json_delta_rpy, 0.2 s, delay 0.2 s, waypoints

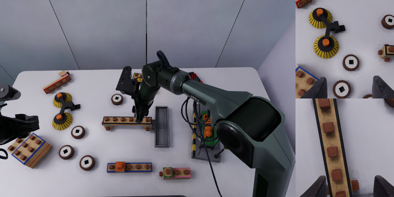R 348 -7 115, 7 24 -97, 98 -20 3, 45. L 224 280 272, 64 -9 -76, 2 -99 14, 46. Camera 2 -33 704, 55 -1 -83, -2 -100 0

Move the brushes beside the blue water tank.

{"right": {"position": {"x": -9.3, "y": 21.5, "z": -14.9}, "rotation": {"roll": -0.4, "pitch": 1.0, "yaw": 4.4}}, "left": {"position": {"x": -10.1, "y": 11.3, "z": 2.1}, "rotation": {"roll": 5.1, "pitch": -2.5, "yaw": -2.8}}}
